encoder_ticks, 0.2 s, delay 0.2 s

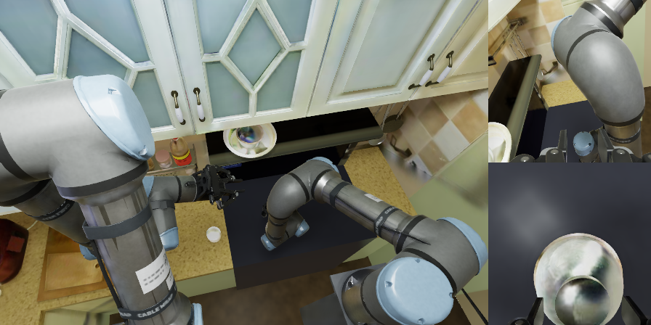R joints -68 -210 -63 3 90 -31, 468 -261 81, 0 0 -100, 79 -61 0, 74. L joints -87 -127 -143 12 32 94, 395 -40 780, 14 -85 -51, -97 0 -26, 32. Camera -2 26 1561, 52 -11 -85, -20 -98 0
1273,-336,1326,2084,3072,1699,74,1055,599,417,2184,2409,3118,32

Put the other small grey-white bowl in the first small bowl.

1273,-345,1339,2079,3072,1700,74,1055,599,417,2184,2409,3118,32
